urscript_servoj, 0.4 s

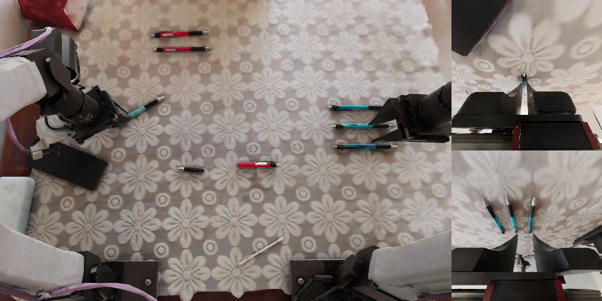R joints -26 105 72 -62 -6 62, 284 -315 57, -3 13 -99, -100 -2 3, 35. L joints 7 105 61 -44 7 -115, 333 222 12, 5 -12 -99, 84 54 -2, 8. Camera 85 -1 609, 28 -1 -96, -1 -100 0
servoj([-0.4592, 1.8317, 1.2579, -1.0771, -0.1055, 1.0902]) # right
rq_move(153) # right
servoj([0.1290, 1.8255, 1.0620, -0.7691, 0.1199, -2.0082]) # left
rq_move(230) # left

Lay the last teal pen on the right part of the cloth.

servoj([-0.2246, 1.8051, 1.3055, -1.1162, -0.1194, 1.3490]) # right
rq_move(120) # right
servoj([0.1239, 1.8357, 1.1234, -0.8207, 0.1124, -2.0132]) # left
rq_move(255) # left
